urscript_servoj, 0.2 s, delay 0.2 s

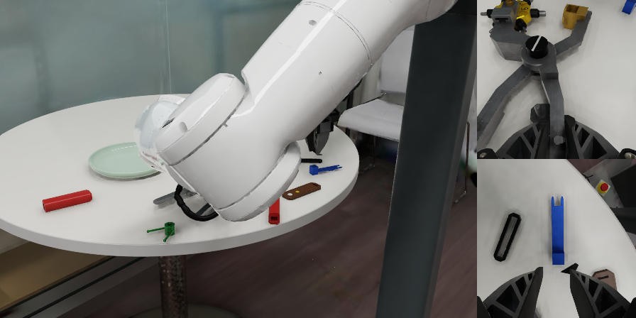R joints 5 -39 -35 -124 -71 -59 32, 274 -151 60, 0 0 -100, -84 54 0, 30. L joints 68 -40 -38 -98 -20 20 -42, 355 64 15, 12 -69 -71, -98 -18 0, 12. Camera -180 770 465, 53 -75 -39, -82 -58 0
servoj([0.0787, -0.6758, -0.6026, -2.1650, -1.2351, -1.0354, 0.5550]) # right
rq_move(185) # right
servoj([1.1911, -0.6954, -0.6636, -1.7167, -0.3483, 0.3535, -0.7309]) # left
rq_move(227) # left

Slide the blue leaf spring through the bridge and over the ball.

servoj([0.1053, -0.6767, -0.6349, -2.1873, -1.2827, -1.0260, 0.5098]) # right
rq_move(184) # right
rq_move(255) # left
